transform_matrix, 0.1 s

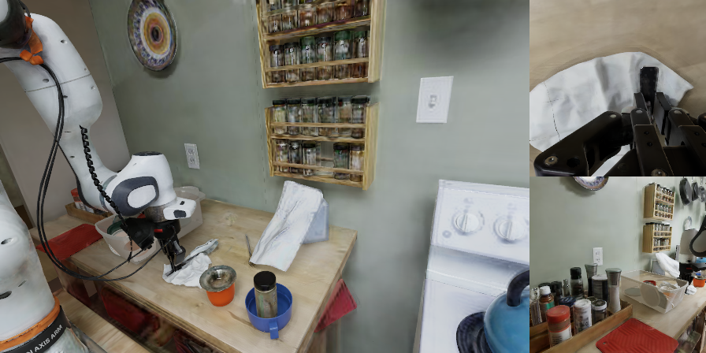R 332 6 14, 0 0 -100, 25 97 0, 14. Camera -64 -598 518, 78 52 -35, 53 -85 -8
matrix: -0.969 0.249 0.003 0.332 0.249 0.969 -0.003 0.006 -0.004 -0.002 -1.000 0.014; gripper: 0.014

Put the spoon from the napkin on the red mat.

matrix: -0.965 0.249 -0.082 0.330 0.248 0.969 0.017 0.000 0.084 -0.004 -0.996 0.028; gripper: 0.000
